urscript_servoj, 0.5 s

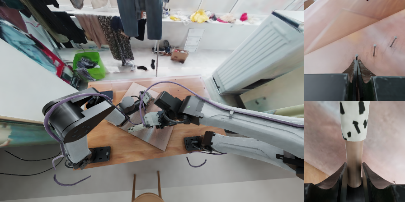R joints 53 80 48 -42 -16 -46, 136 -91 67, -6 37 -93, 98 19 1, 22. L joints -46 125 35 82 16 5, 292 -53 31, 47 -87 -13, -88 -47 -4, 1. Camera 60 5 565, 38 -8 -92, -10 -99 5
servoj([0.9263, 1.4027, 0.8425, -0.7372, -0.2776, -0.7981]) # right
rq_move(192) # right
servoj([-0.8001, 2.1776, 0.6160, 1.4227, 0.2775, 0.0823]) # left
rq_move(252) # left

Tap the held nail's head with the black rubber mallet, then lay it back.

servoj([0.9258, 1.4052, 0.8589, -0.7653, -0.2754, -0.8007]) # right
rq_move(255) # right
rq_move(255) # left
